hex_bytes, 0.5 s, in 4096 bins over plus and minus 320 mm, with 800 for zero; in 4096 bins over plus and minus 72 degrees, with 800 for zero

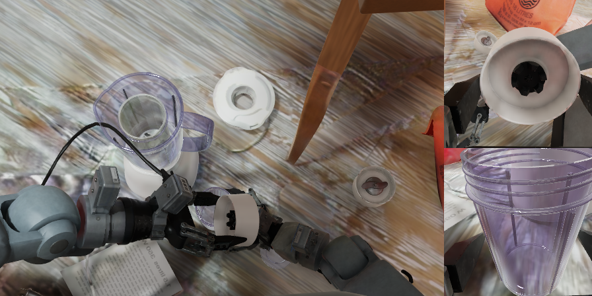R -23 1180 214, -86 33 39, 42 0 91, 91. L 20 921 151, 89 44 8, 31 -48 -82, 82. Camera 1218, 0 96 28, 100 0 0

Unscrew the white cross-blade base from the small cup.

85D7EF6D47EB75F84F01085F8578916F49A17C5517
